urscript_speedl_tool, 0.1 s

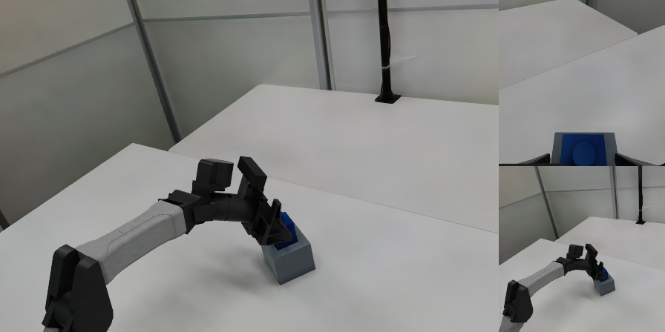R -76 647 750, 81 51 30, 36 -1 -93, 74. Camera 759, -12 53 84, 98 22 0

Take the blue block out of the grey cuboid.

speedl(in_tool([-0.007, -0.001, 0.005, 0.00, 0.00, 0.00]), a=5)
rq_move(1)
